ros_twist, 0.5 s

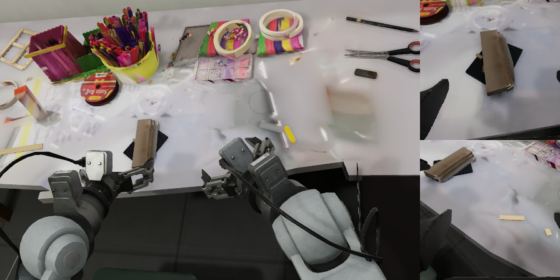R 550 -2 95, 64 55 -54, 67 -74 3, 100. L 553 202 66, 80 0 -60, 2 -100 2, 100. Camera 146 -198 851, 48 25 -84, 12 -97 -22

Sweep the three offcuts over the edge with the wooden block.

right_twist: {linear: {x: 0.036, y: 0.058, z: -0.020}, angular: {x: -0.03, y: 0.08, z: 0.15}}
right_gripper: {position: 0.100}
left_twist: {linear: {x: 0.041, y: 0.002, z: -0.023}, angular: {x: 0.02, y: 0.10, z: 0.05}}
left_gripper: {position: 0.100}
